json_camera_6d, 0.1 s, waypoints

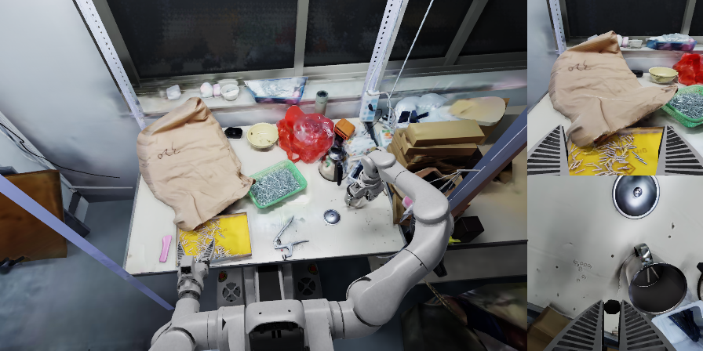R 466 94 1438, 21 44 87, -50 -71 49, 20. L -255 257 1234, -7 -55 83, 100 -8 3, 119. Camera 1378, -3 -56 -83
{"right": {"position": [0.466, 0.094, 1.438], "rotation": [-0.838, 0.541, -0.069, -0.502, -0.714, 0.488], "gripper": 0.020}, "left": {"position": [-0.255, 0.257, 1.234], "rotation": [-0.052, -0.829, -0.557, 0.996, -0.081, 0.027], "gripper": 0.119}}

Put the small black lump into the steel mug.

{"right": {"position": [0.451, 0.075, 1.448], "rotation": [-0.800, 0.593, -0.097, -0.561, -0.679, 0.473], "gripper": 0.013}, "left": {"position": [-0.255, 0.257, 1.234], "rotation": [-0.052, -0.829, -0.557, 0.996, -0.081, 0.027], "gripper": 0.119}}
